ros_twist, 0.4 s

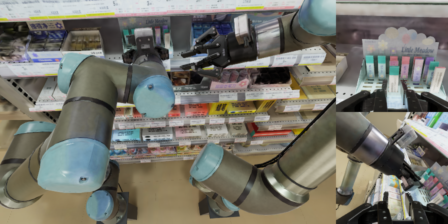R 281 -75 1322, 25 86 -44, 90 -3 44, 32. L 386 45 1292, 94 10 -32, 11 -99 0, 25. Camera -92 -3 1625, 56 -3 -83, -6 -100 -1

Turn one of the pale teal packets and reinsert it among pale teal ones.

right_twist: {linear: {x: 0.000, y: 0.000, z: 0.000}, angular: {x: 0.00, y: 0.00, z: 0.00}}
right_gripper: {position: 0.032}
left_twist: {linear: {x: 0.016, y: 0.002, z: 0.001}, angular: {x: 0.00, y: 0.00, z: 0.00}}
left_gripper: {position: 0.023}
